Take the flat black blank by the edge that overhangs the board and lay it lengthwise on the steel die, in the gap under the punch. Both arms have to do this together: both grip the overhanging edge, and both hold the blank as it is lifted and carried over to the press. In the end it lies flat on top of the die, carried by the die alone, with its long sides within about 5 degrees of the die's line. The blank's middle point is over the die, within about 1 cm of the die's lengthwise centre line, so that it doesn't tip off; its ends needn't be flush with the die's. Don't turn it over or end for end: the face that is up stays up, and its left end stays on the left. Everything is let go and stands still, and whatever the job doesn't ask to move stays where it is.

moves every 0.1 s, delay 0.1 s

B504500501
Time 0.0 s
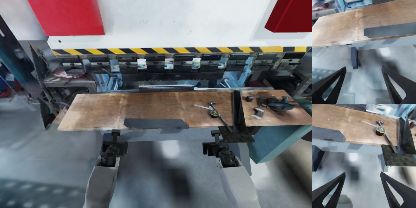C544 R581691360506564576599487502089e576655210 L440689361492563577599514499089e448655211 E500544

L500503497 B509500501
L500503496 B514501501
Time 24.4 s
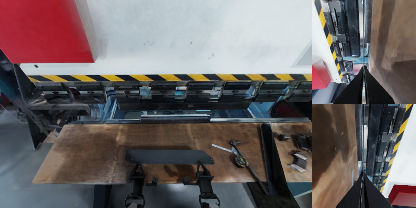C544 R562684338500508600500400508002e602645189 L480684336498508600500600492003e437645188 E500544

R517490561503499500499e505508551 L518490560502500500498
R517491561e504506552 L519492561
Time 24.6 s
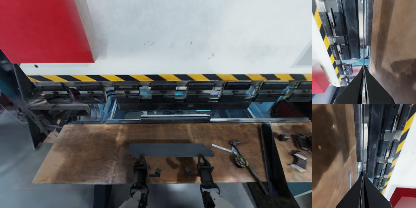C544 R565685348500509600500400509002e602647197 L483685346498508600500600492003e441648197 E500544

R518490562503499499499 L519493561
R517492561502499499499 L519494560502500499498
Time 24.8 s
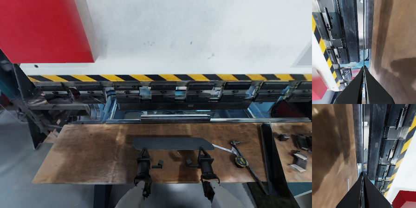C544 R568686359500509600500400509002e602648207 L486686357498509600499600491003e446650207 E500544

R517494560 L519495558
R516493556 L518494554
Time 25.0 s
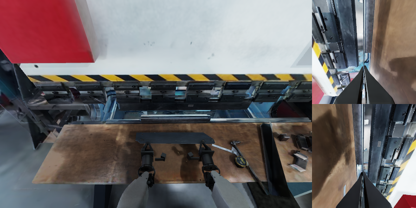C544 R572687370500510599500401510002e602648216 L490687367498511599500599489003e451651217 E500544

R514493552 L516494551503500500498e520496550
R512492544503500500499 L513493543e516495543
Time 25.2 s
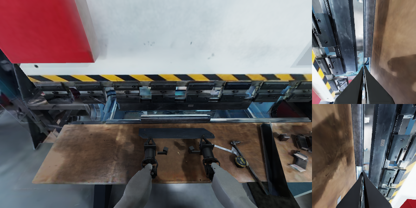C544 R575689379499510599499401510002e601648225 L493689377498511599500599489003e455651226 E500544

R511492538 L509491539
R507489528 L507490527503500500498
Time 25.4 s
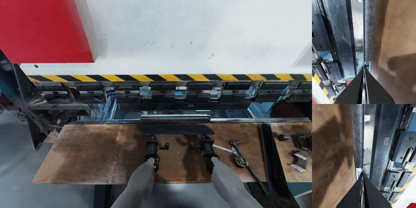C544 R578690386500511599500401511002e599648232 L496690384498511599500599489003e458650234 E500544

R505490520 L505491518
R502489511 L502490510503499500498
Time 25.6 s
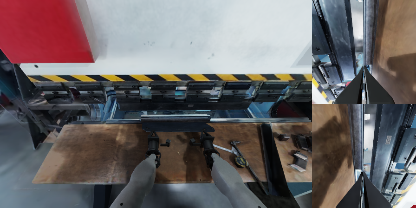C544 R579690391500511599500401511002e598647236 L497690389498511599500599489003e460650238 E500544

R501490506 L501492505
R500489504 L501491502
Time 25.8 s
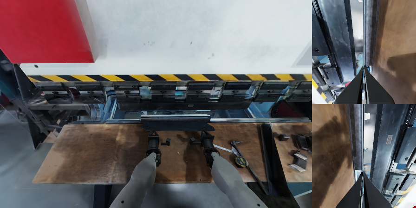C544 R579690392500511599500401511002e598647237 L498690390498511599500599489003e461649239 E500544

R500489504 L501490502503500500498
R499489504 L500490503503500500498
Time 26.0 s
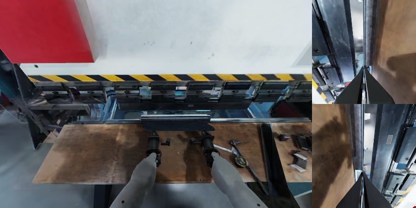C544 R579690392500510599500401510002e598647237 L498690390498511599500599489003e461649239 E500544

R499491503 L501492502
R500493503 L500494502
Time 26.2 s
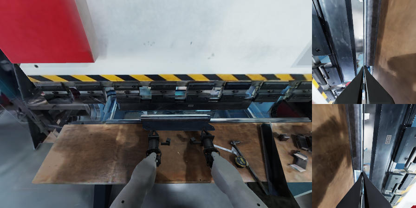C544 R579689392500509600500400509002e598647237 L498689390498510599500599490003e461649239 E500544

R500496501 L501497501
hold
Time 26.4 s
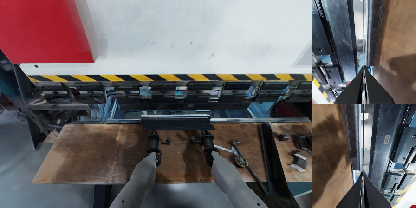C544 R579688393500508600500400508002e598647237 L498688390498509600500600491003e461649240 E500544

hold
hold
